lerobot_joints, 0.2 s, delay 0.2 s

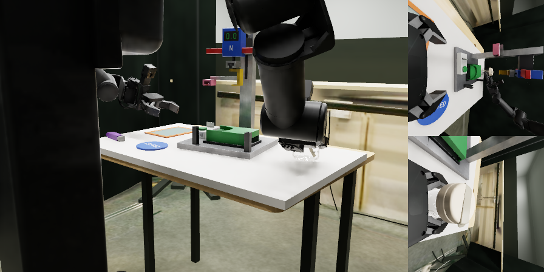R joints 21 -41 25 -85 -34 -22 -5, 352 -293 53, 89 23 -38, 25 -97 0, 71. L joints -10 51 -50 -65 34 -38 -53, 311 207 90, 15 -93 -35, -99 -17 1, 106. Camera -553 -718 276, 73 65 -21, 67 -75 0
{"right_j1.pos": 21.2, "right_j2.pos": -41.4, "right_j3.pos": 25.4, "right_j4.pos": -85.3, "right_j5.pos": -33.5, "right_j6.pos": -22.3, "right_j7.pos": -5.3, "right_grip.pos": 67, "left_j1.pos": -9.5, "left_j2.pos": 51.3, "left_j3.pos": -49.9, "left_j4.pos": -65.4, "left_j5.pos": 33.9, "left_j6.pos": -38.3, "left_j7.pos": -53.5, "left_grip.pos": 100}

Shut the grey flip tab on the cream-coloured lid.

{"right_j1.pos": 20.1, "right_j2.pos": -39.9, "right_j3.pos": 25.8, "right_j4.pos": -82.4, "right_j5.pos": -32.9, "right_j6.pos": -24.0, "right_j7.pos": -4.1, "right_grip.pos": 53, "left_j1.pos": -9.5, "left_j2.pos": 51.3, "left_j3.pos": -49.9, "left_j4.pos": -65.4, "left_j5.pos": 33.9, "left_j6.pos": -38.3, "left_j7.pos": -53.5, "left_grip.pos": 100}
